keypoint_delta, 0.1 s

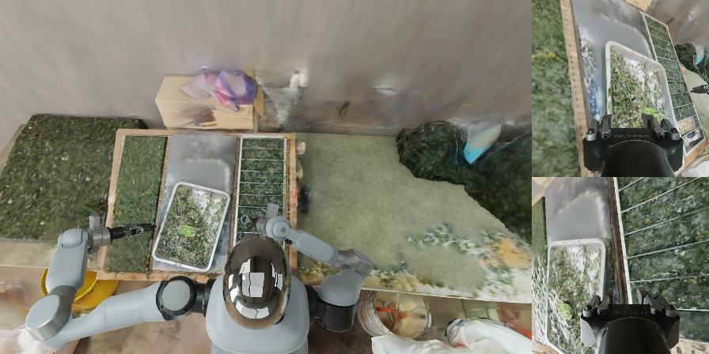R -87 1188 524, -49 75 45, 84 54 1, 41. L -503 1187 491, 69 56 47, 73 -55 -41, 51. Camera 1388, 1 84 54, 100 -1 0

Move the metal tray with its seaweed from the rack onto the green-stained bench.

R478504495503502499495498498 L493508502498502502509497496
